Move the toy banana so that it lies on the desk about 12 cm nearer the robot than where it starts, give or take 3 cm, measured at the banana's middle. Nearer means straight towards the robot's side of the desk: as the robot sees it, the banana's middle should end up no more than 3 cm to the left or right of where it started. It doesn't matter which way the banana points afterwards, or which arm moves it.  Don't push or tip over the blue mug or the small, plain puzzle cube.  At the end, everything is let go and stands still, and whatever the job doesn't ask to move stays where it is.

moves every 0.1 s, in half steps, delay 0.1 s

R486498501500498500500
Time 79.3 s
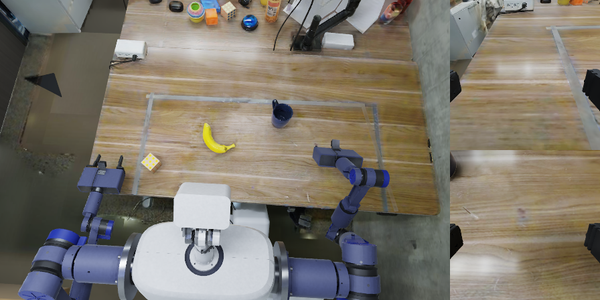C572 R603780339503582557600501492082e610796258 L387786333505537593600501494083e379782181

R474494505498494500500 L504498502
R444490509496488498500 L504498502
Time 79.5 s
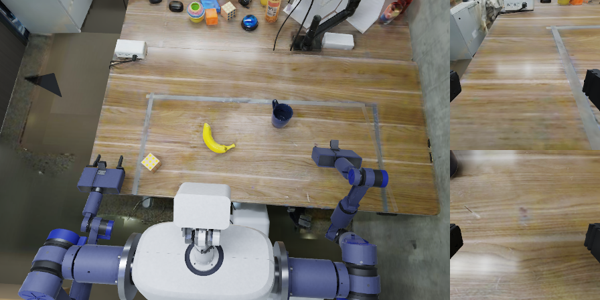C572 R601780339503583556600501493082e610796259 L387786333505537593600501494083e379782181

R417488512494484496500
R397486514494480496500e485474557
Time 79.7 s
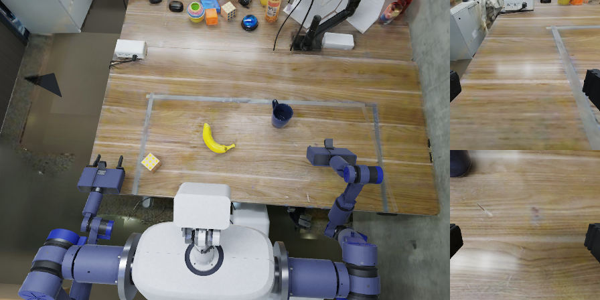C572 R592779340500584554600500499082e608794264 L387786333505537593600501494083e379782181

R383486514494478498500e479470561
R381488514492476496500
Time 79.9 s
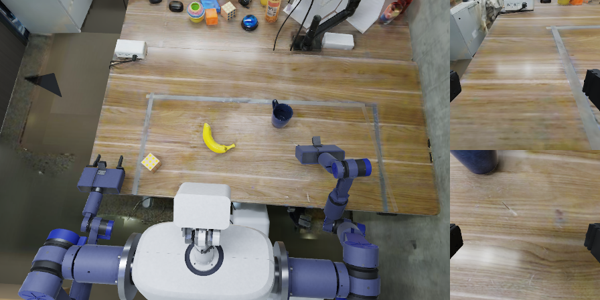C572 R579778342497586552600500507082e605791270 L387786333505537593600501494083e379782181

R381488514492476496500
R379490517492476496500
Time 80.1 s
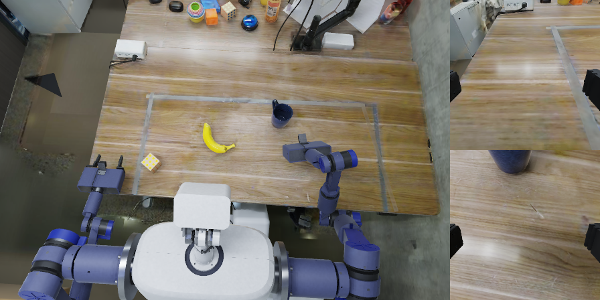C572 R566777343493587548599499516082e599789276 L387786333505537593600501494083e379782181

R377494515492476496500
R379494515494478496500e446468545
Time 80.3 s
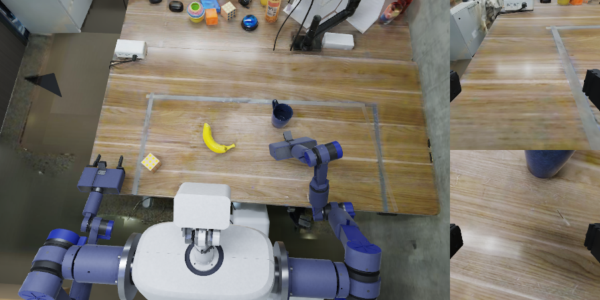C572 R553777344490589544597498524082e592786281 L387786333505537593600501494083e379782181

R379496515492478496500e448466541
R381498514492476496500
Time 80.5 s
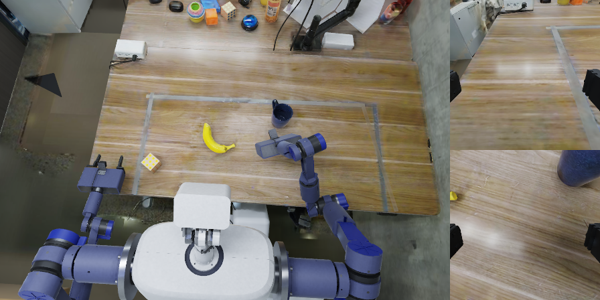C572 R543777345489590541595498530082e588783284 L387786333505537593600501494083e379782181

R379500515494476496500
R380504512492476496500
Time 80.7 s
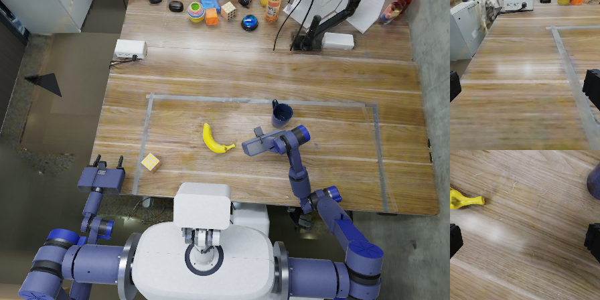C572 R530777347486592537593499538082e581780288 L387786333505537593600501494083e379782181

R380504512492476496500
R380508512494478498500
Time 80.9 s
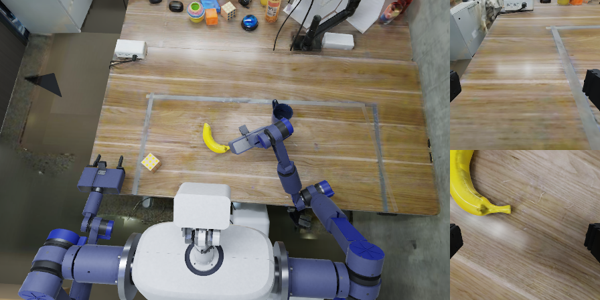C572 R517778348484593533589499546082e573776290 L387786333505537593600501494083e379782181

R380512512492478496500
R394514512492480496500
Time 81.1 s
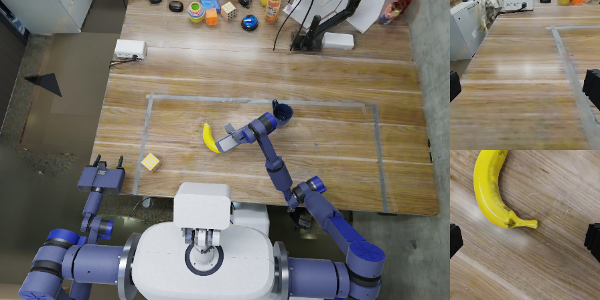C572 R501780350482595527584500555082e564771292 L387786333505537593600501494083e379782181

R408516511494482498500
R438514507496486498500
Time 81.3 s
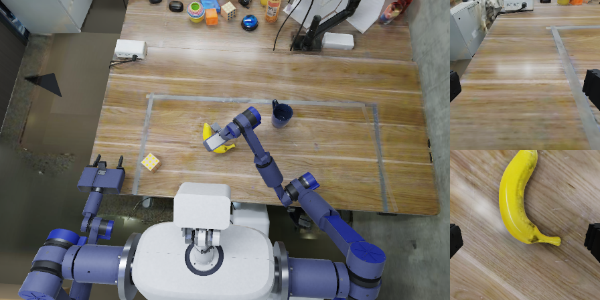C572 R493781351481595524581501559082e559768293 L387786333505537593600501494083e379782181

R464510504498492498500
R484506503
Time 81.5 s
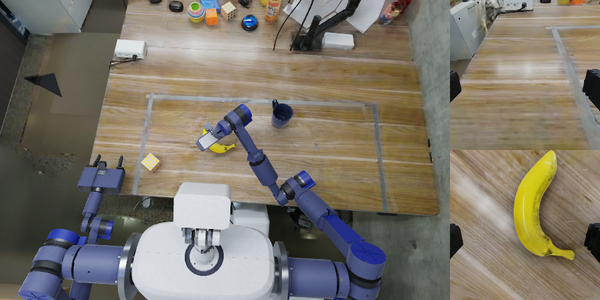C572 R488783351480596522578502562082e556766293 L387786333505537593600501494083e379782181

R496500500
hold
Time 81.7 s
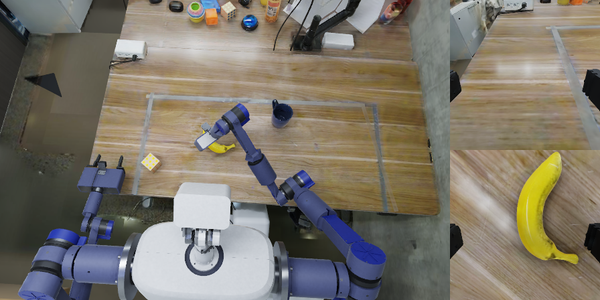C572 R486783351480596522578502563082e555766293 L387786333505537593600501494083e379782181

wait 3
R500510506
R499522510
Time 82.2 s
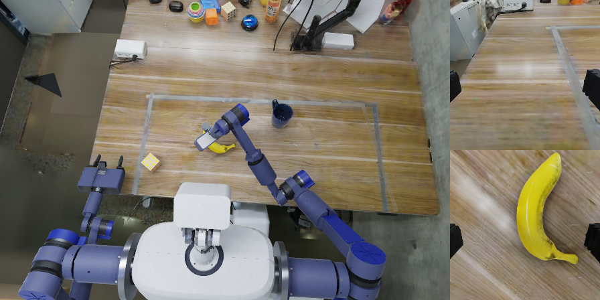C572 R486784352480596522577501563082e555766293 L387786333505537593600501494083e379782181

R499550514
R499574516502502500500
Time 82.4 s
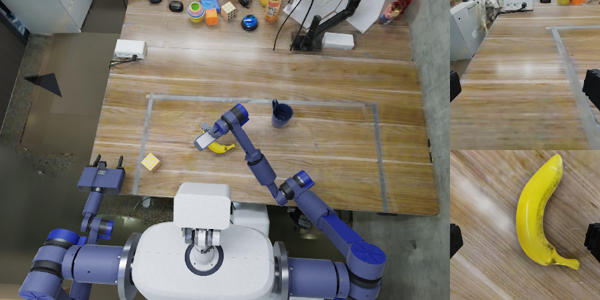C572 R486788353480595522577501563082e556767292 L387786333505537593600501494083e379782181

R501572510
R502562504
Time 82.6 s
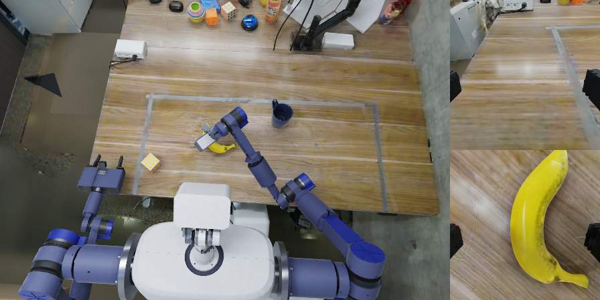C572 R485796355480595523578501563082e558770290 L387786333505537593600501494083e379782181

R502548502
R502538500500502498500
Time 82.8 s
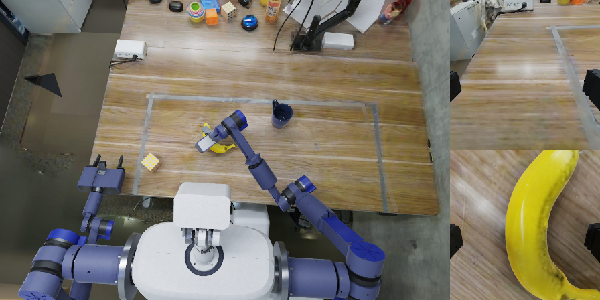C572 R486801355480595523578501563082e558772289 L387786333505537593600501494083e379782181

R500526500
R500520500
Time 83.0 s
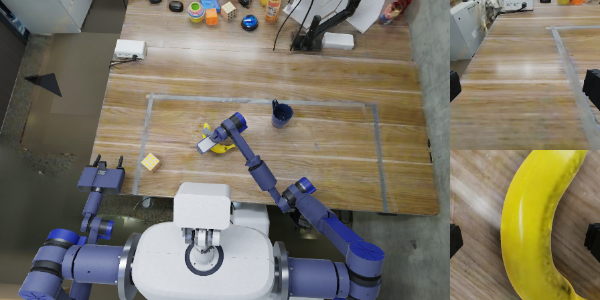C572 R486804355481595523578500562082e559773288 L387786333505537593600501494083e379782181

R500516500
R500512500
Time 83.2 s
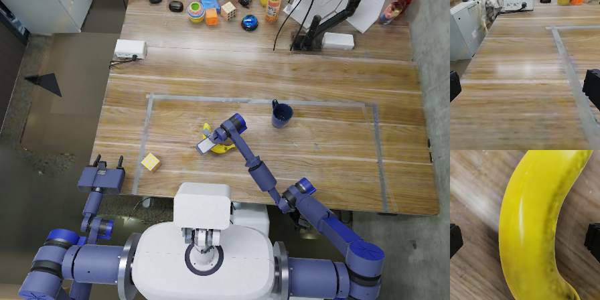C572 R486807355481595523578500562082e559774287 L387786333505537593600501494083e379782181

R502508500
R502508500
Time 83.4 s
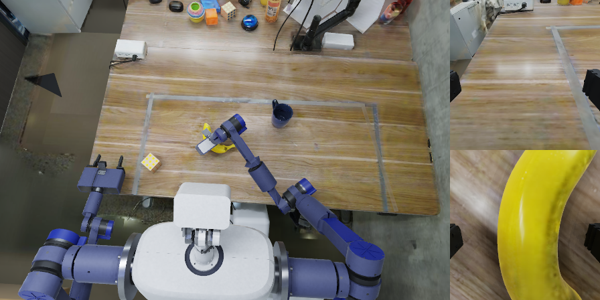C572 R486808355481595523578500562082e559774287 L387786333505537593600501494083e379782181

R500504500500500500460
R500500500500500500460
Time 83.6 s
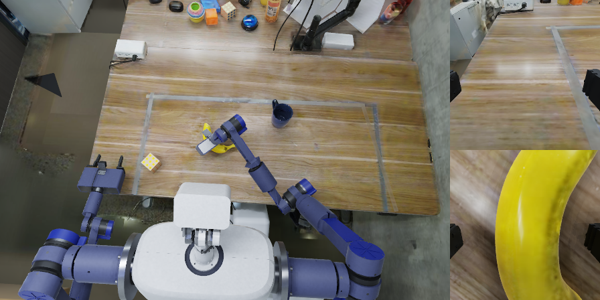C572 R486808355481595523578500562075e559774287 L387786333505537593600501494083e379782181

R500500502500500500460
R500500502500500500460
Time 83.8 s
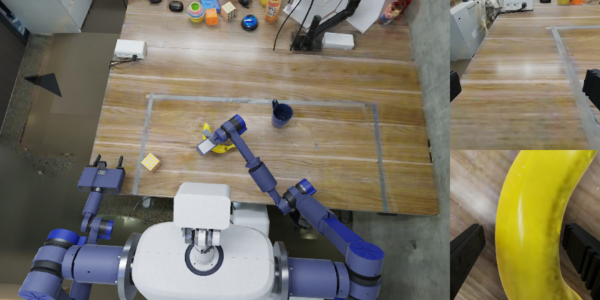C572 R486808355481595523578500562046e559774287 L387786333505537593600501494083e379782181

R500500500500500500461
R500500500500500500464
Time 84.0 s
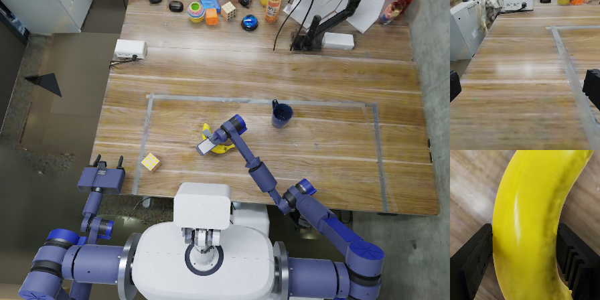C572 R486808355481595523578500562037e559774287 L387786333505537593600501494083e379782181

R500500500500500500464
R500500500500500500464
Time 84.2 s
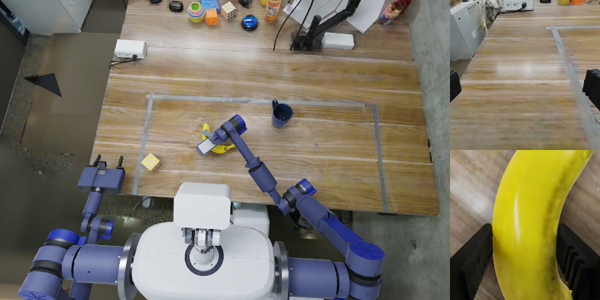C572 R486808355481595523578500562037e559774287 L387786333505537593600501494083e379782181

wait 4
R500490498
R500478496
R499462474
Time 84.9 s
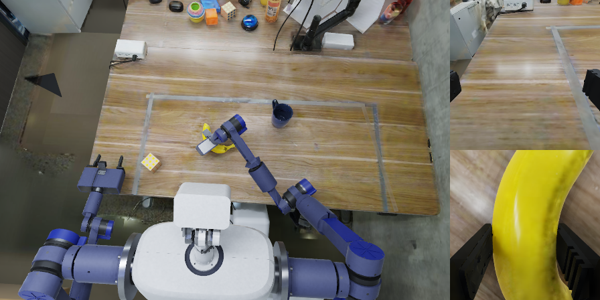C572 R486807355482596523578500562037e559774287 L387786333505537593600501494083e379782181

R497450452
R497462436
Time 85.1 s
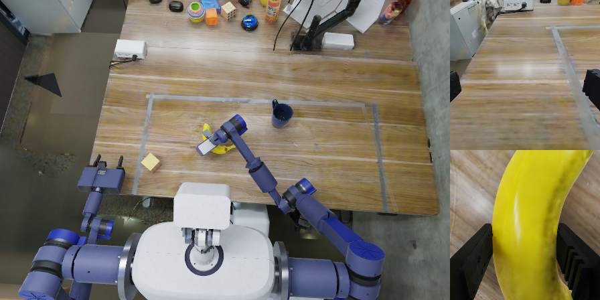C572 R486802351482595524579500562037e559774286 L387786333505537593600501494083e379782181

R496480424
R496500422
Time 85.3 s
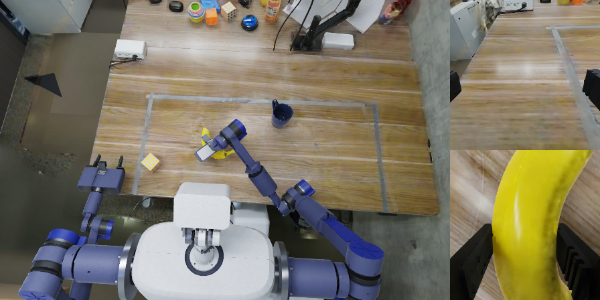C572 R486799344481595524579500562037e559776284 L387786333505537593600501494083e379782181

R496512422
R497520436
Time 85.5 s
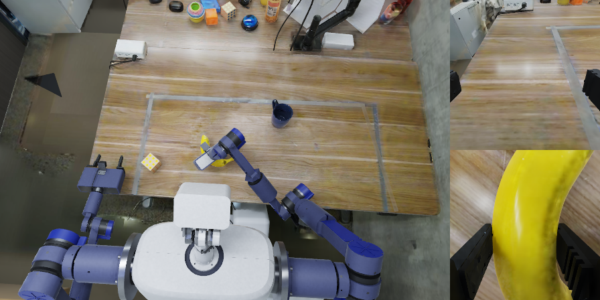C572 R485799335481595524578500562037e559779281 L387786333505537593600501494083e379782181

R497526452
R498526470
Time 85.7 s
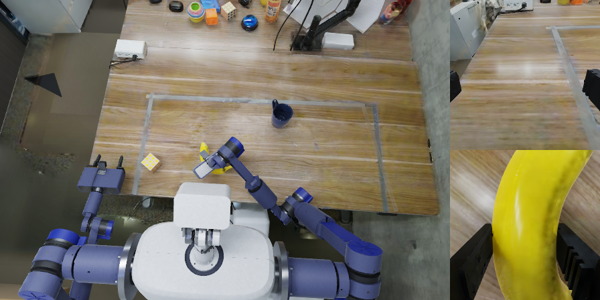C572 R484801329481595523578500562037e560781277 L387786333505537593600501494083e379782181

R499524480
R499520488
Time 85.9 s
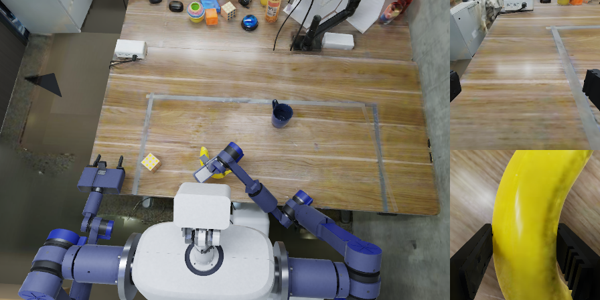C572 R484804326481595523578500562037e561783275 L387786333505537593600501494083e379782181

R500518492
R500514496
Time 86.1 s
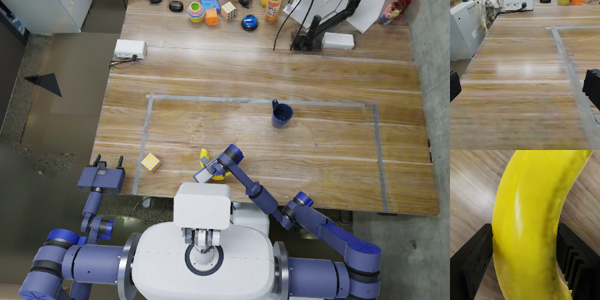C572 R484806325481595523578500562037e561784274 L387786333505537593600501494083e379782181

R500510498
R500508500
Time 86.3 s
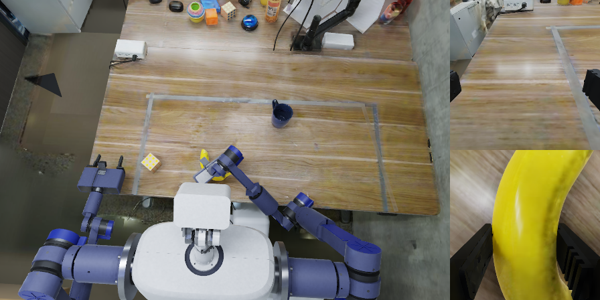C572 R484807324481595523578500562037e562785273 L387786333505537593600501494083e379782181

R500506500
hold
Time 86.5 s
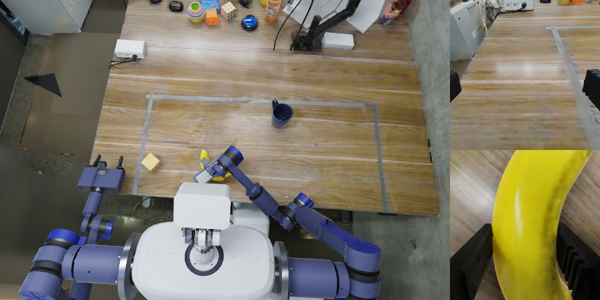C572 R484808324481595523578500562037e562785273 L387786333505537593600501494083e379782181

hold
hold
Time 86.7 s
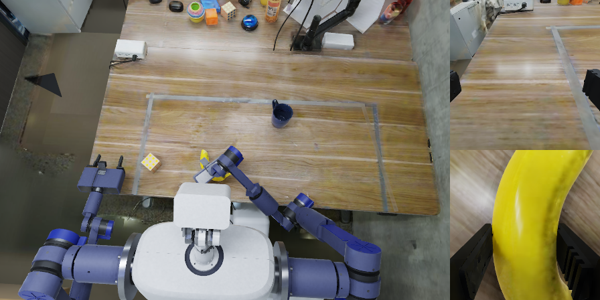C572 R484808324481595523578500562037e562785273 L387786333505537593600501494083e379782181

hold
R502500500500500500520
R502500500500500500520
R500500500500500500515
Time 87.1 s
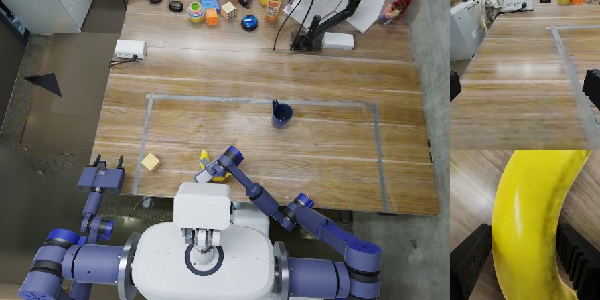C572 R484808324481595523578500562048e562785273 L387786333505537593600501494083e379782181

hold
hold
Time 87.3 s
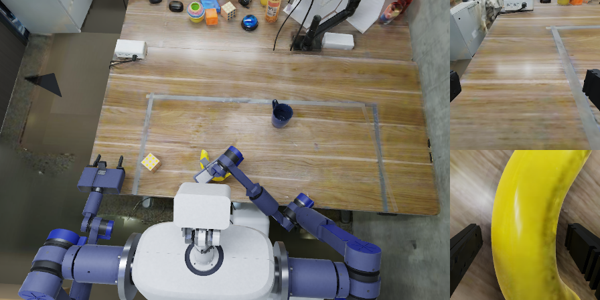C572 R484808324481595523578500562055e562785273 L387786333505537593600501494083e379782181

hold
R500488500500500500527
R500474500500500500527
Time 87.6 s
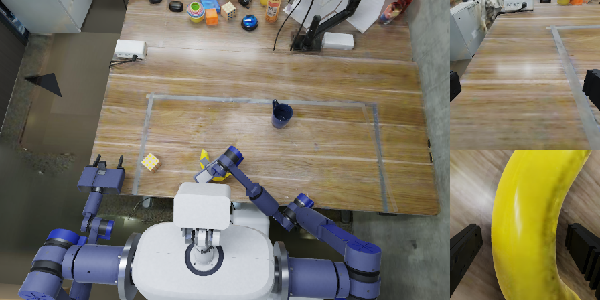C572 R484808324482595523578500562062e562785273 L387786333505537593600501494083e379782181

R502444498500500500514
R504418496
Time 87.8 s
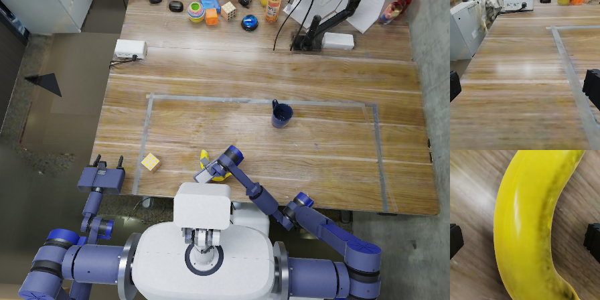C572 R485802324482596523578500562081e560783275 L387786333505537593600501494083e379782181

R506410492
R509410487
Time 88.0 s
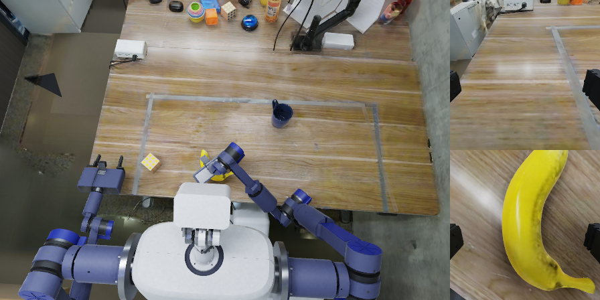C572 R486795323482596523578500562081e558781277 L387786333505537593600501494083e379782181

R507438490
R504464494
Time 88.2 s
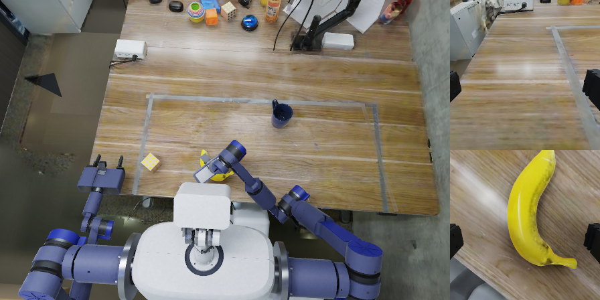C572 R486786322482595523578500562081e556778280 L387786333505537593600501494083e379782181

R502482498
R500494500
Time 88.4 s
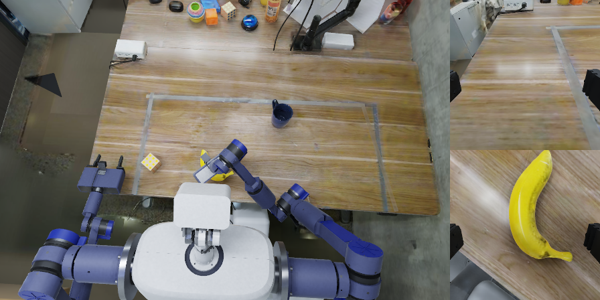C572 R487783322482595524578500562081e555777281 L387786333505537593600501494083e379782181

hold
hold
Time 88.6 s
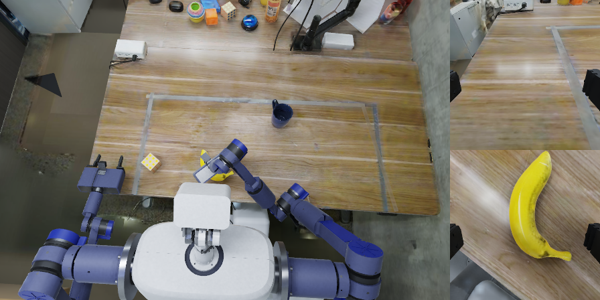C572 R487783322482595524578500562081e555777281 L387786333505537593600501494083e379782181

hold
hold
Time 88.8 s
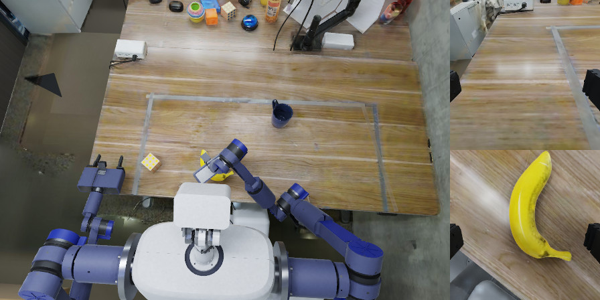C572 R487783322482595524578500562081e555777281 L387786333505537593600501494083e379782181

hold
hold
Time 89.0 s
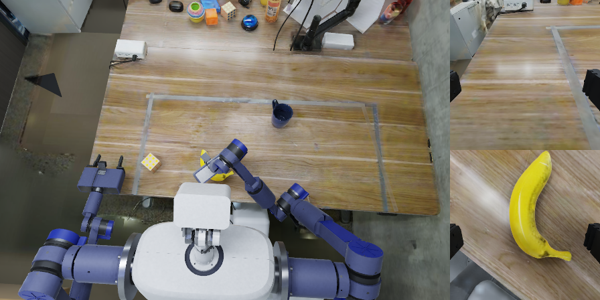C572 R487783322482595523578500562081e555777281 L387786333505537593600501494083e379782181

hold
hold
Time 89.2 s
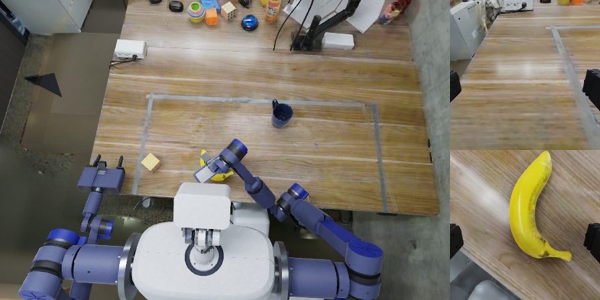C572 R487783322482595523578500562081e555777281 L387786333505537593600501494083e379782181

hold
hold
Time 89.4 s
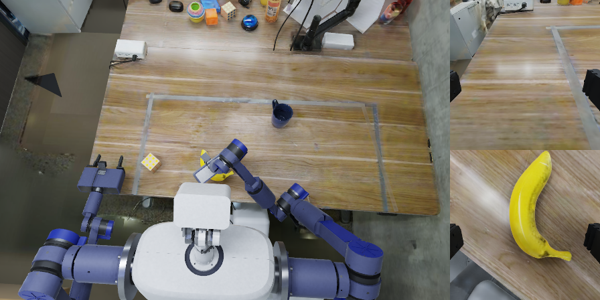C572 R487783322482595523578500562081e555777281 L387786333505537593600501494083e379782181

hold
hold
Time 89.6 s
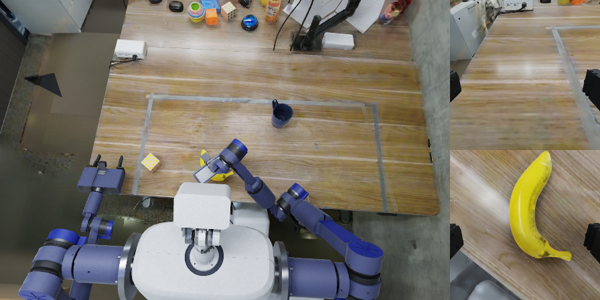C572 R487783322482595523578500562081e555777281 L387786333505537593600501494083e379782181

done
